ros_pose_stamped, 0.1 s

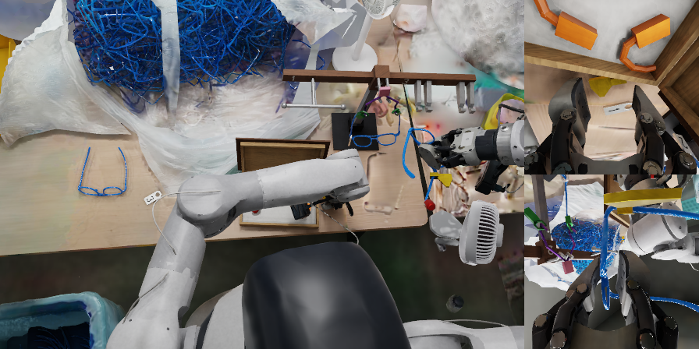R 402 -277 323, 21 66 -72, -86 48 19, 17. L 397 -117 24, 14 4 -99, 92 35 14, 50. Camera 45 54 1144, 34 0 -94, 2 -100 0
right_pose: {position: {x: 0.4016, y: -0.2769, z: 0.3229}, orientation: {x: -0.441, y: 0.816, z: 0.259, w: 0.268}}
right_gripper: {position: 0.0174}
left_pose: {position: {x: 0.3966, y: -0.1169, z: 0.0242}, orientation: {x: 0.566, y: 0.821, z: 0.057, w: 0.046}}
left_gripper: {position: 0.0496}

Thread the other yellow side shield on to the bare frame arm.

right_pose: {position: {x: 0.4016, y: -0.2769, z: 0.3230}, orientation: {x: -0.441, y: 0.816, z: 0.260, w: 0.267}}
right_gripper: {position: 0.0000}
left_pose: {position: {x: 0.3958, y: -0.1179, z: 0.0191}, orientation: {x: 0.565, y: 0.822, z: 0.053, w: 0.043}}
left_gripper: {position: 0.0506}
